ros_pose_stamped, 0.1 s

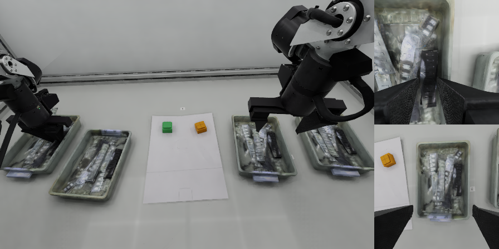R 302 -225 148, 17 -2 -99, -11 -99 0, 87. L 388 376 35, 0 0 -100, -9 -100 0, 30. Camera 35 -21 456, 69 0 -73, -3 -100 -3
right_pose: {position: {x: 0.3023, y: -0.2247, z: 0.1477}, orientation: {x: 0.995, y: -0.053, z: 0.086, w: 0.004}}
right_gripper: {position: 0.0875}
left_pose: {position: {x: 0.3877, y: 0.3757, z: 0.0353}, orientation: {x: -0.999, y: 0.046, z: -0.001, w: 0.002}}
left_gripper: {position: 0.0298}

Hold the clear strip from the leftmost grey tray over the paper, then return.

right_pose: {position: {x: 0.3025, y: -0.2245, z: 0.1478}, orientation: {x: 0.995, y: -0.052, z: 0.087, w: 0.004}}
right_gripper: {position: 0.0876}
left_pose: {position: {x: 0.3879, y: 0.3772, z: 0.0510}, orientation: {x: -0.999, y: 0.045, z: -0.003, w: 0.002}}
left_gripper: {position: 0.0301}
